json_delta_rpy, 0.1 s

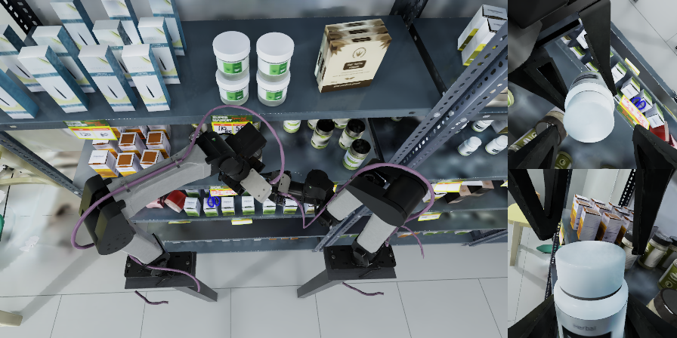R 212 -5 131, 33 94 -11, 91 -29 29, 44. L 202 23 182, 18 -30 -94, -66 66 -34, 55. Camera -158 25 905, 48 -2 -88, -4 -100 0

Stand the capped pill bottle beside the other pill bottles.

{"right": {"position": {"x": 0.2, "y": -5.5, "z": 0.2}, "rotation": {"roll": -0.4, "pitch": 1.1, "yaw": -1.3}, "grip": 0.35}, "left": {"position": {"x": -2.7, "y": 1.5, "z": 4.1}, "rotation": {"roll": -0.1, "pitch": 0.0, "yaw": 0.0}, "grip": 0.64}}
